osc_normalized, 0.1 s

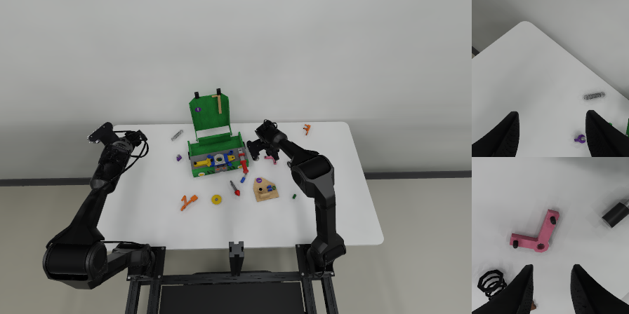R 433 -173 82, 23 -21 -95, 93 35 14, 28. L 343 356 283, 66 27 -70, 59 -76 26, 49. Camera -126 -9 991, 50 -1 -87, -2 -100 1

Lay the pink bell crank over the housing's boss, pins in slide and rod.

[0.013, 0.004, -0.004, 0.079, 0.059, -0.103, 0.40, -0.106, 0.047, 0.041, -0.017, 0.035, 0.078, 0.01]
